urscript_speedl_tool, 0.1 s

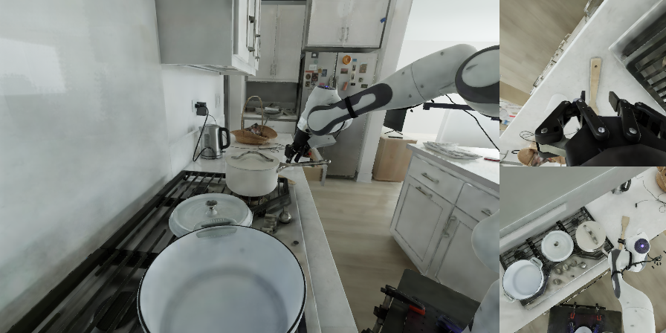R 205 323 947, -20 93 29, -83 0 -56, 48. Camera 426, 1 35 94, 100 -3 0

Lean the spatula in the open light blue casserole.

speedl(in_tool([0.002, 0.015, 0.127, -0.07, 0.04, -0.11]), a=5)
rq_move(115)
